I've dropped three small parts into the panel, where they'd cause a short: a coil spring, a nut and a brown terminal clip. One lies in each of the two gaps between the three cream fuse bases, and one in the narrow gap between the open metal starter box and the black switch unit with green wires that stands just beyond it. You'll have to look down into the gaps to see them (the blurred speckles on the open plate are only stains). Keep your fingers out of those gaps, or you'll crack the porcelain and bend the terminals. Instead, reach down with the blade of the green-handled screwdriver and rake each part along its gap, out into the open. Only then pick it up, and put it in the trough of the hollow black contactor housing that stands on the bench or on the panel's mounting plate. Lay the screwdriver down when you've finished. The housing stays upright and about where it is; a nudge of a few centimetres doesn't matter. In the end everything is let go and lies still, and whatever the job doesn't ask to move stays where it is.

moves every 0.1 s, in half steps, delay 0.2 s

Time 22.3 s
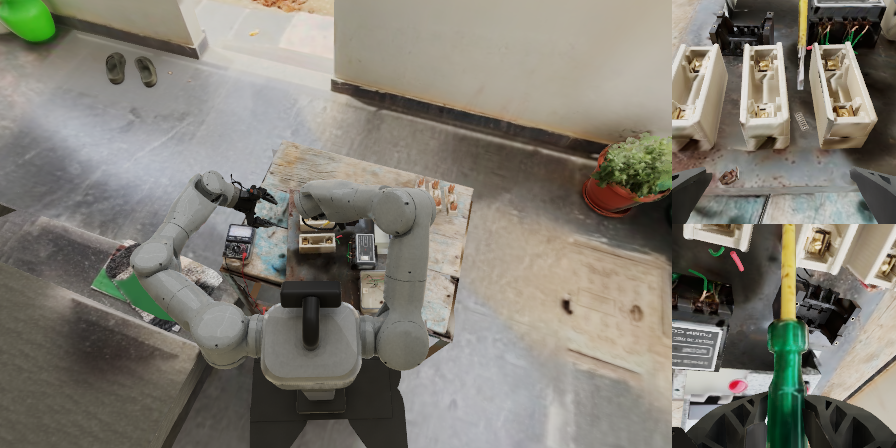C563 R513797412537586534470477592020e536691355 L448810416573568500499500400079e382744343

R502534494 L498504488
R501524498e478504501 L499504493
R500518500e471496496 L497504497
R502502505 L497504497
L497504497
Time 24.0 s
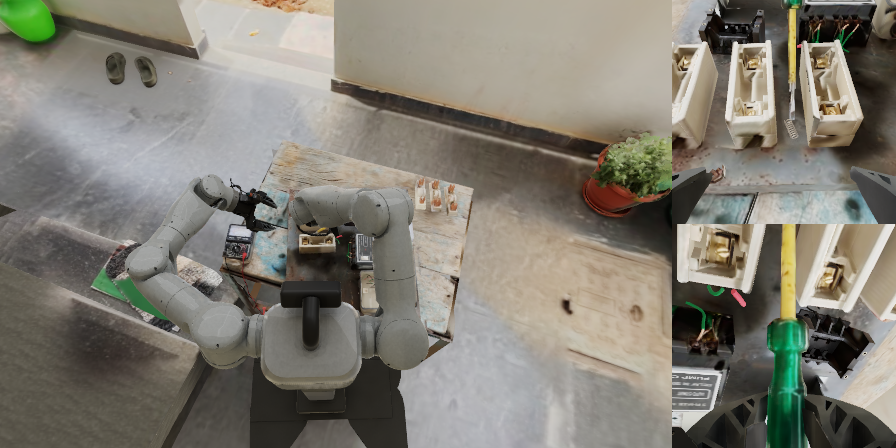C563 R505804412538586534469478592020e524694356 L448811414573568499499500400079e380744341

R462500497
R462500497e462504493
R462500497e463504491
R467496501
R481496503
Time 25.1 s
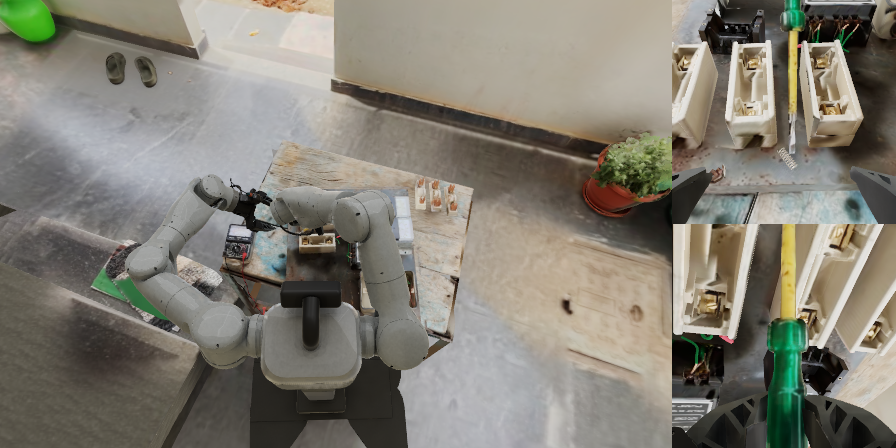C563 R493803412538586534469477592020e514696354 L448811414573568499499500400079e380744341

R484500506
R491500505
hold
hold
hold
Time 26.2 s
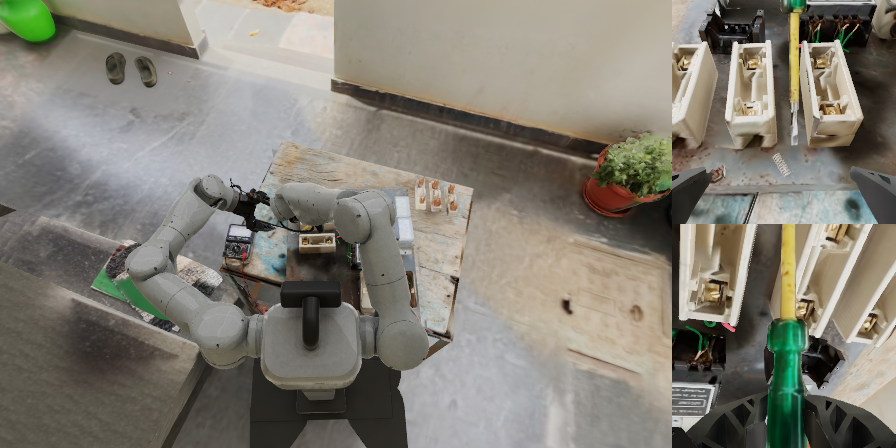C563 R496794412538587533469479593020e517689350 L448811414573568499499500400079e380744341

R575442460500504500490 L513500484
R590470440499504497490 L518500477
R603490420496506498490 L527500468
R606492419498506499490 L532500461
R609494416498506499490 L539500454499502502500
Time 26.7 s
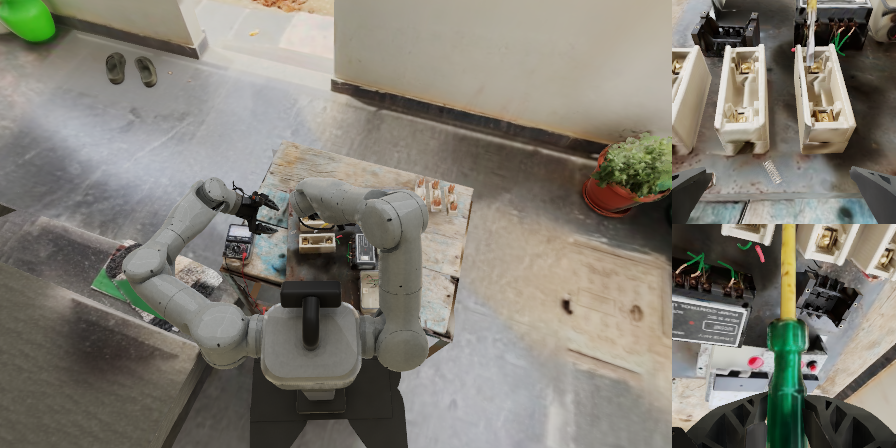C563 R515782402539586532470479593020e532675339 L452811410573568500500500400079e378744338

R608494415498506499490 L543500451
R607494417499506497490 L547498446
R606494419499506497490e557472422 L545498445
R591502434e539478434 L546498443
R578508450498504499490 L548498444499502502500
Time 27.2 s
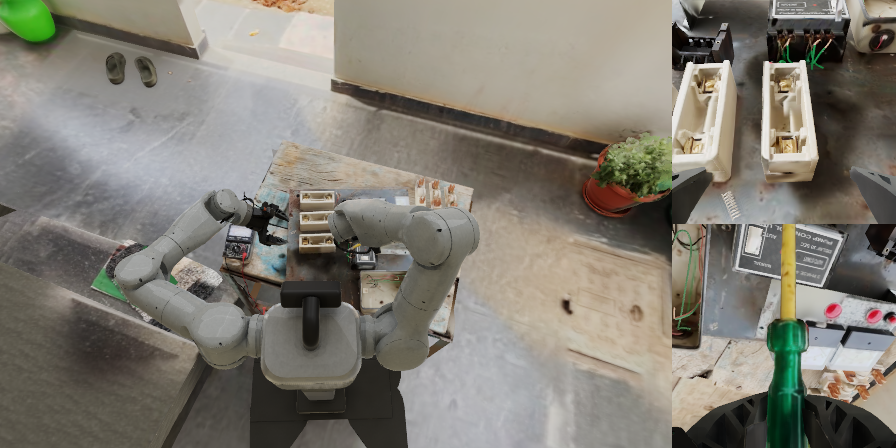C563 R542782381542586528474482595020e550668327 L461811398572569500500500400079e375744334

R558522470 L548500442
R546534483 L548498442e495514485
R539544490 L546500443e495516485
R536548491 L546496448
R535550493e501516533 L540496452
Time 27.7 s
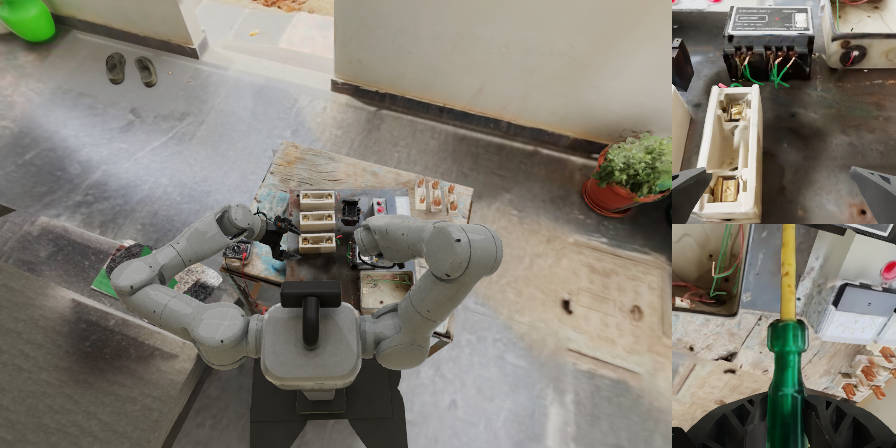C563 R556787374542586527475482595020e556668322 L473811385571570500499500400079e373745330

R535550493e498518536 L536496457500502500500
R529550493 L530498465
R519550497 L526498470
R509542499 L518500477
R503534497 L513500484
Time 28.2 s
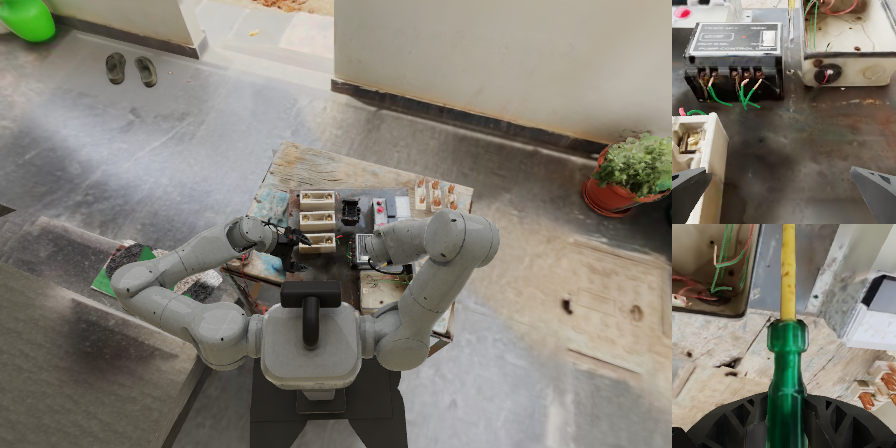C563 R563799374542586527476482595020e558672330 L481811376571570500499501400079e373746329

R501524498e485512526 L508498491
R499520497e478506521 L504498495
R502510501
R501504498
R497502497
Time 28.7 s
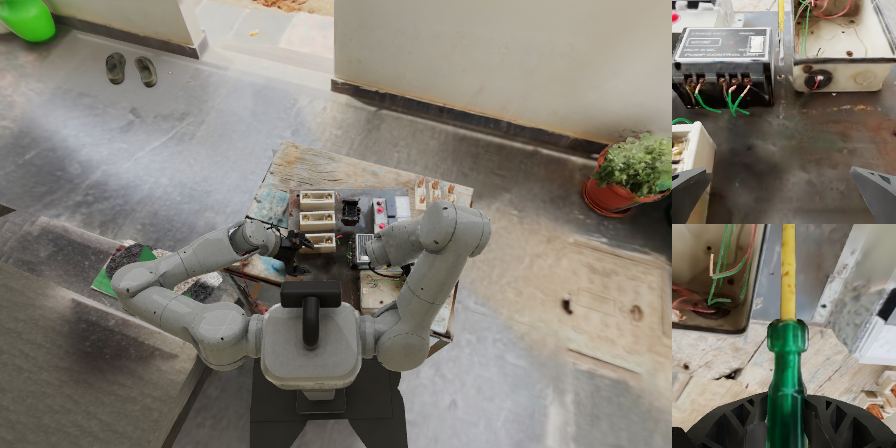C563 R564805374543586527476482595020e557676336 L482811374571570499499500400079e373746329

R497502497
R499502497
R499502497
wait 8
R490498502
R478498506
R466498508
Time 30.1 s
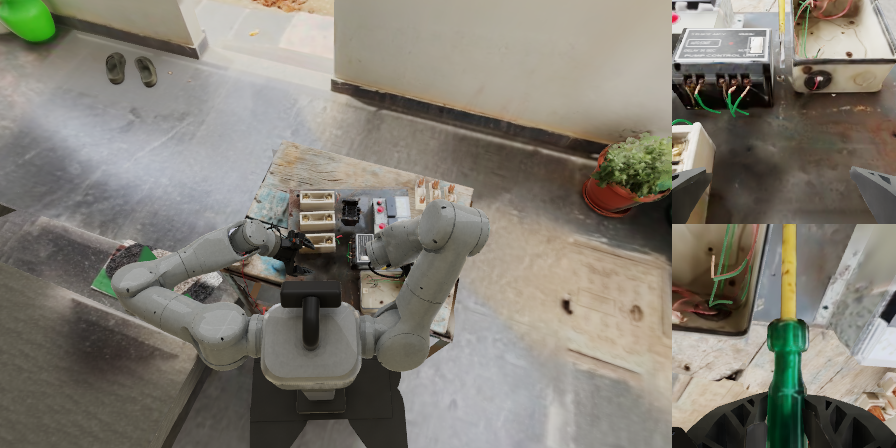C563 R563805374542587526476483596020e556676337 L482811374571570499499500400079e373746329

R462496508
R458498506e458496513
R458498506e450494511
R460496507
R460498507
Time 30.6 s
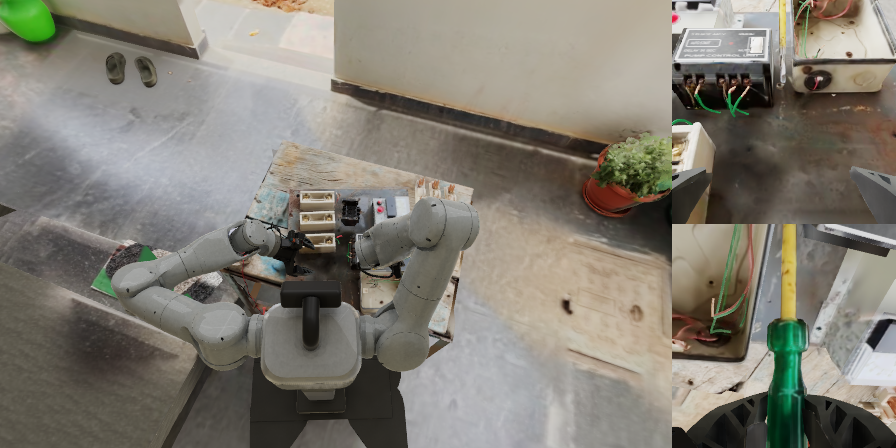C563 R554805374542587525477483596020e550677339 L482811374571570499499500400079e373746329

R457498508
R457498508e446496505
R456498507e436492501
R459494509
R459496509
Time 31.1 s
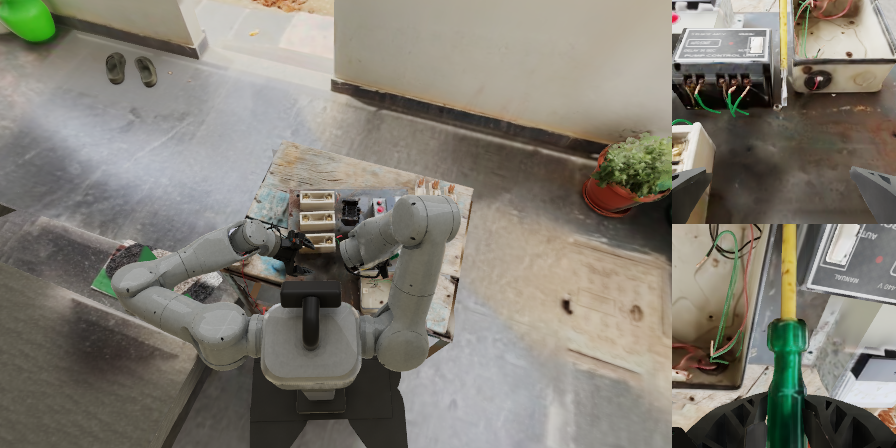C563 R544805374543587525477484596020e541677342 L482811374571570499499500400079e373746329

R464498509
R477498508e463496495
R491498505e469494491
R503494508
R501496507
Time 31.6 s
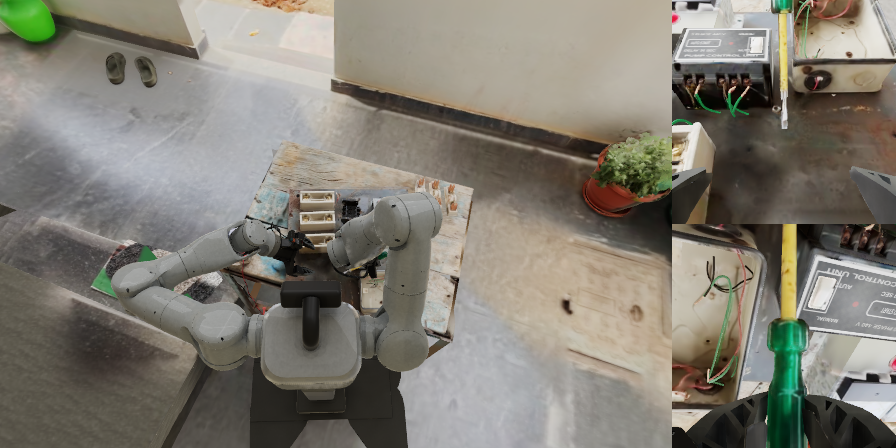C563 R537805374542587526476484596020e534676342 L482811374571570499499500400079e373746329

R500496506
R500496506
R500496504
hold
hold
hold
